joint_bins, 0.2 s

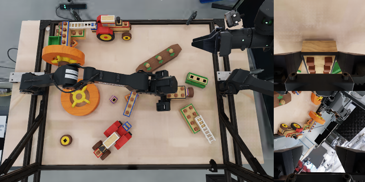R joints -38 38 49 -34 -30 41, 85 -216 322, 11 93 -34, -57 34 75, 70. L joints -3 150 126 -30 -3 -2, -26 -178 28, 1 -59 -81, 100 1 1, 63. Camera -172 -22 805, 20 0 -98, -1 -100 0

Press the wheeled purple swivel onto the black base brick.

128 128 128 128 128 128 230 128 128 124 131 128 128 72
